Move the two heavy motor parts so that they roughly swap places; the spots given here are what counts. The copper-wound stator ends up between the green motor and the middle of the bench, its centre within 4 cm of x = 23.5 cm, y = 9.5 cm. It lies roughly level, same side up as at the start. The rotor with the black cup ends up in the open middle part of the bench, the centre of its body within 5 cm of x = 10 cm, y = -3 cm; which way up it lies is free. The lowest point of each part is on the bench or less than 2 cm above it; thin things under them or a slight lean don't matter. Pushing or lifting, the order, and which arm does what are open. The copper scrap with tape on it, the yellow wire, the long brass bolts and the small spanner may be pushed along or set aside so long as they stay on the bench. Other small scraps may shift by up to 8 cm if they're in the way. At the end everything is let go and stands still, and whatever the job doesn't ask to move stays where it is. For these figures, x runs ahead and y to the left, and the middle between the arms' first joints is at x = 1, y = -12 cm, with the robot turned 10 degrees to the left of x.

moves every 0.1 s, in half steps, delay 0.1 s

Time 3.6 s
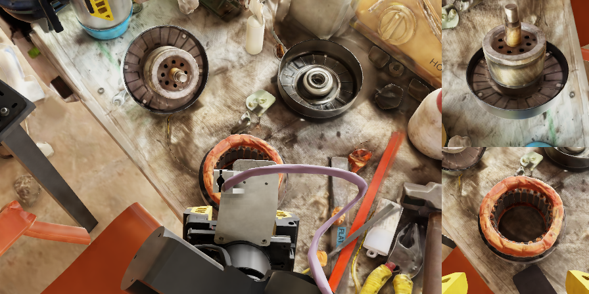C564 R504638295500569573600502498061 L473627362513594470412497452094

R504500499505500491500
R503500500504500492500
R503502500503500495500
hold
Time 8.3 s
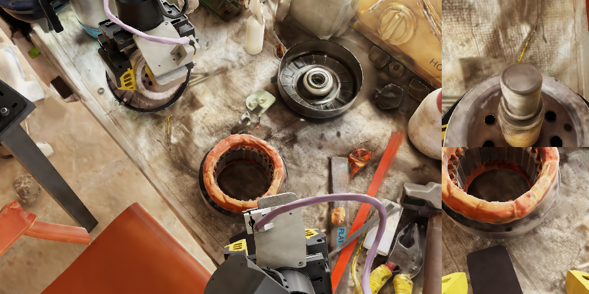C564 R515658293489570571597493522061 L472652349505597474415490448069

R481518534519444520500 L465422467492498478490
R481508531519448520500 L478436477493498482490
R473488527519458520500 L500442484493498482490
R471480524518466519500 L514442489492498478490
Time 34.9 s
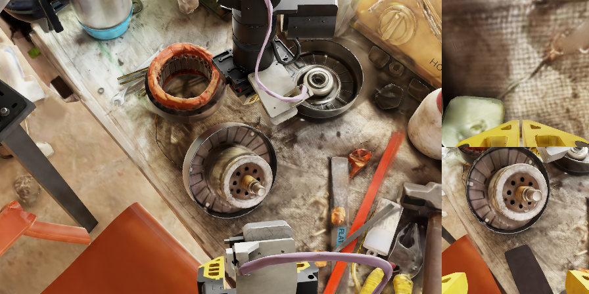C564 R507637282491560579599499512061 L509671351501599489415495448002

L521484462486498486500
L520484471487498487500
L521484472487500487500
L520484471489500486500
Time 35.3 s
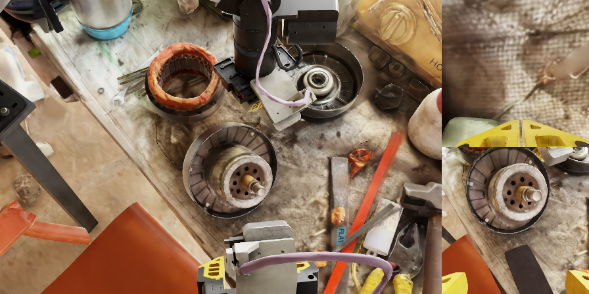C564 R507637282491560579599499512061 L510671348502599486416495447002

L518484475490500488500
L516486482491500489500
L514484483492500491500
L513486484492500491500
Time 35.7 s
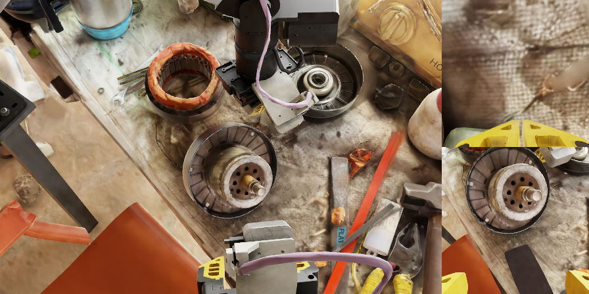C564 R507637282491560579599499512061 L511671347504599485416495446002

L500500500500500500500
L500500500
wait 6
L501486502
L501472502
L502448506
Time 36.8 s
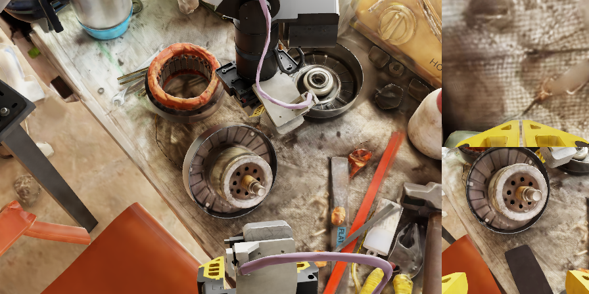C564 R507637282491560579599499512061 L511671347503599485416494446002

L505424509
L500428528511506501509
L490436545521510506509
L480454563533516512515
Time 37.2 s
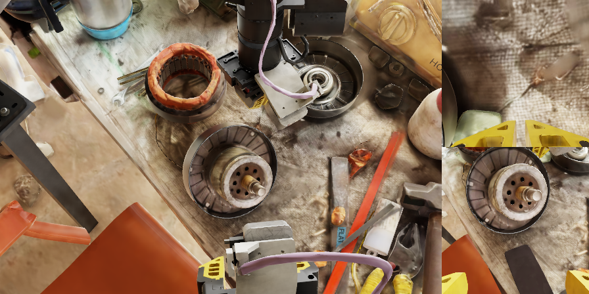C564 R507637282491560579599499512061 L511664347502599486415494447008

L471472578540520517510
L468488581539520519513
L469492582539518519508
L478488567530514514507
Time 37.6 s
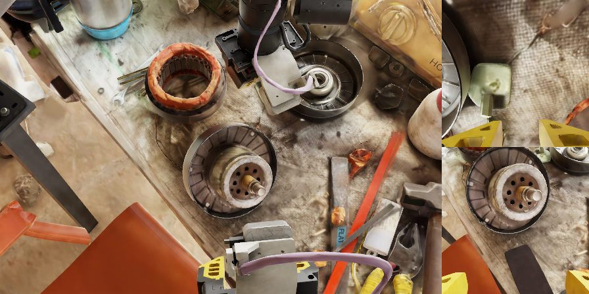C564 R507637282491560579599499512061 L508660356494600504411496455027

L486484553523512509500
L494482536515508503500
L498484525511506501500
L500486518507504499500
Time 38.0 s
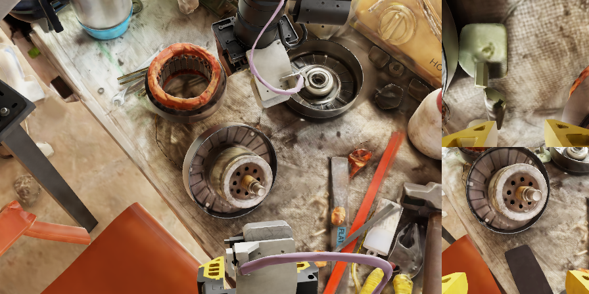C564 R507637282491560579599499512061 L506660360490599512409496458029

L500488516
L501488514
L503488513
L502488512
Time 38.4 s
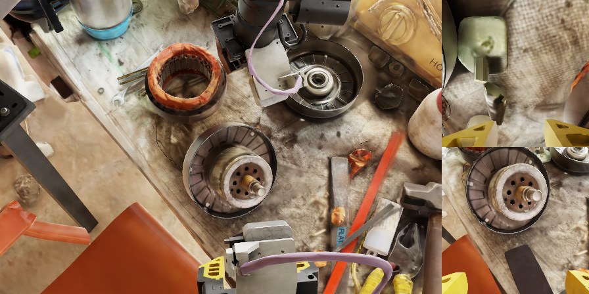C564 R507637282491560579599499512061 L506660361490598514409496459029

L502488509
L502490506
L504490502
L503492500
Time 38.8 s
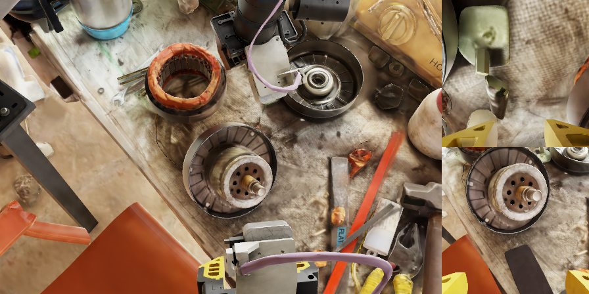C564 R507637282491560579599499512061 L506660363489598515409496459029

L502494499
L499496498
L499496498
L500496500
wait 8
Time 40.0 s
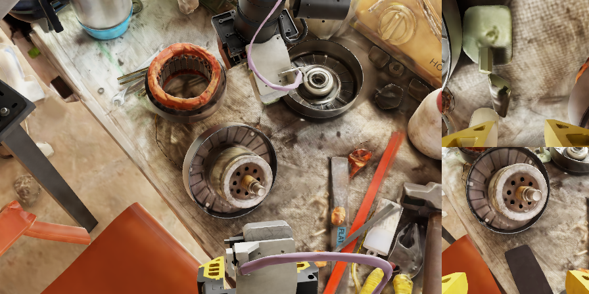C564 R507637282491560579599499512061 L506659363490598515409497460029

hold
hold
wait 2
L503510503500504497500
L509518508501508494500
